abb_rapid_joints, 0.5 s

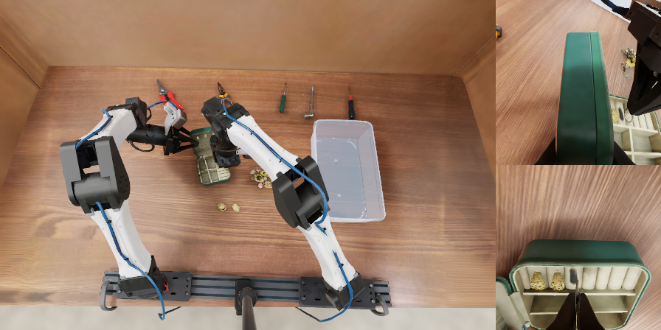R joints 39 140 124 -69 -13 110, 359 90 51, -9 23 -97, -95 -32 1, 3. L joints 10 129 90 -59 61 74, 415 176 82, 11 -88 -46, -89 -29 35, 23. Camera 31 -4 857, 37 1 -93, 3 -100 0
T_ROB_R: MoveAbsJ [39.2,139.7,123.5,-69.0,-13.2,110.3], vmax, fine, tool0;
T_ROB_R: g_MoveTo 3.1;
T_ROB_L: MoveAbsJ [10.2,128.6,90.4,-58.9,61.5,74.3], vmax, fine, tool0;
T_ROB_L: g_MoveTo 23.4;

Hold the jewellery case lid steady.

T_ROB_R: MoveAbsJ [39.2,140.6,124.2,-69.0,-13.1,110.2], vmax, fine, tool0;
T_ROB_R: g_MoveTo 0.1;
T_ROB_L: g_MoveTo 20.4;
